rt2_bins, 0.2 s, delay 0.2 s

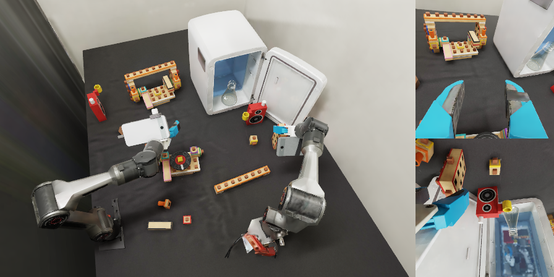R 373 -409 145, 50 -1 -86, 3 100 0, 68. L 353 84 218, 87 -8 -49, 2 -98 18, 59. Camera -191 -45 1030, 51 -3 -86, -3 -100 1

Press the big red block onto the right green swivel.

0 128 128 128 128 128 128 124 128 128 128 128 128 128 141
